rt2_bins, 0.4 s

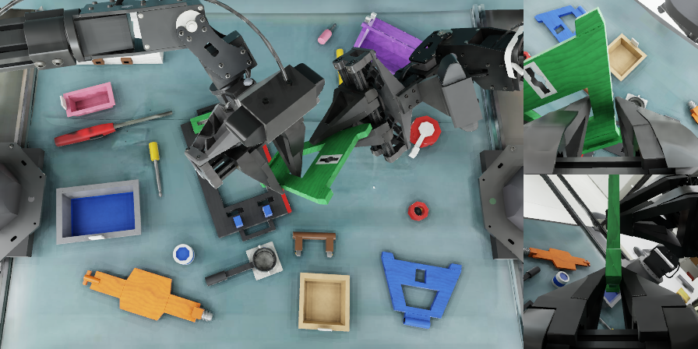R 36 -77 238, -61 79 0, 59 46 66, 7. L -20 -25 265, -56 -46 -69, -67 74 5, 20. Camera -155 2 783, 26 0 -97, 1 -100 0

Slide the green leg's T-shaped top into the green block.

0 129 128 128 127 128 127 255 128 128 129 127 128 128 112
